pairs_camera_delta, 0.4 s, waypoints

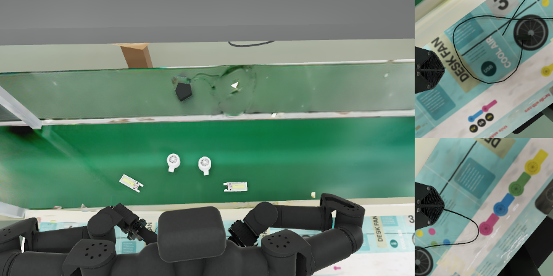R 97 427 1184, -7 43 90, -78 54 -32, 1. L -260 393 1191, 6 54 84, -58 71 -41, 0. Camera 1353, 1 -38 -92

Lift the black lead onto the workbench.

R: position x=+6 y=+34 z=+62 rotation rx=+3.4 ry=+0.0 rz=-4.8 grip=-1 | L: position x=-17 y=+43 z=+60 rotation rx=+4.3 ry=-6.2 rz=-2.8
